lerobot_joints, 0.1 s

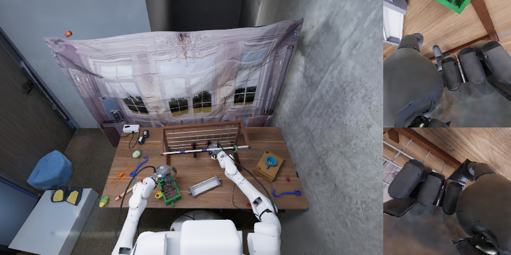R joints -26 -29 -43 -94 -57 -20 38, 651 -76 110, 10 -1 -100, -100 0 -10, 4, tips -42 -160 226, -44 -170 227, -17 -147 130, 6 -146 128, 25 -145 122. L joints 76 35 -9 -130 36 -3 -43, 441 178 177, 0 -26 -97, 100 2 0, 25, tips -77 148 218, -78 181 218, -37 148 124, -17 150 124, 3 154 118. Camera -89 39 1346, 63 2 -77, 0 -100 -3
{"right_j1.pos": -26.2, "right_j2.pos": -28.8, "right_j3.pos": -43.1, "right_j4.pos": -93.7, "right_j5.pos": -56.6, "right_j6.pos": -20.0, "right_j7.pos": 38.5, "right_grip.pos": 4, "right_thumb_x.pos": -42.4, "right_thumb_y.pos": -159.6, "right_thumb_z.pos": 225.8, "right_index_x.pos": -44.0, "right_index_y.pos": -170.2, "right_index_z.pos": 227.3, "right_middle_x.pos": -17.1, "right_middle_y.pos": -147.4, "right_middle_z.pos": 129.8, "right_ring_x.pos": 6.1, "right_ring_y.pos": -146.4, "right_ring_z.pos": 127.9, "right_little_x.pos": 24.9, "right_little_y.pos": -144.7, "right_little_z.pos": 121.9, "left_j1.pos": 75.6, "left_j2.pos": 34.6, "left_j3.pos": -9.4, "left_j4.pos": -129.6, "left_j5.pos": 36.1, "left_j6.pos": -2.6, "left_j7.pos": -42.6, "left_grip.pos": 27, "left_thumb_x.pos": -77.3, "left_thumb_y.pos": 148.0, "left_thumb_z.pos": 218.1, "left_index_x.pos": -78.0, "left_index_y.pos": 181.3, "left_index_z.pos": 218.5, "left_middle_x.pos": -36.6, "left_middle_y.pos": 148.3, "left_middle_z.pos": 124.4, "left_ring_x.pos": -17.0, "left_ring_y.pos": 150.3, "left_ring_z.pos": 123.6, "left_little_x.pos": 2.9, "left_little_y.pos": 154.2, "left_little_z.pos": 117.8}

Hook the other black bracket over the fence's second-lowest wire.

{"right_j1.pos": -24.7, "right_j2.pos": -27.7, "right_j3.pos": -43.6, "right_j4.pos": -91.3, "right_j5.pos": -56.6, "right_j6.pos": -19.9, "right_j7.pos": 38.7, "right_grip.pos": 0, "right_thumb_x.pos": -42.8, "right_thumb_y.pos": -159.1, "right_thumb_z.pos": 226.1, "right_index_x.pos": -44.0, "right_index_y.pos": -170.3, "right_index_z.pos": 227.3, "right_middle_x.pos": -17.1, "right_middle_y.pos": -147.4, "right_middle_z.pos": 129.8, "right_ring_x.pos": 6.1, "right_ring_y.pos": -146.4, "right_ring_z.pos": 128.0, "right_little_x.pos": 24.9, "right_little_y.pos": -144.7, "right_little_z.pos": 121.9, "left_j1.pos": 75.6, "left_j2.pos": 34.6, "left_j3.pos": -9.4, "left_j4.pos": -129.6, "left_j5.pos": 36.1, "left_j6.pos": -2.6, "left_j7.pos": -42.6, "left_grip.pos": 29, "left_thumb_x.pos": -76.8, "left_thumb_y.pos": 148.8, "left_thumb_z.pos": 217.9, "left_index_x.pos": -77.9, "left_index_y.pos": 181.2, "left_index_z.pos": 218.4, "left_middle_x.pos": -36.6, "left_middle_y.pos": 148.3, "left_middle_z.pos": 124.4, "left_ring_x.pos": -17.1, "left_ring_y.pos": 150.4, "left_ring_z.pos": 123.5, "left_little_x.pos": 2.9, "left_little_y.pos": 154.2, "left_little_z.pos": 117.8}
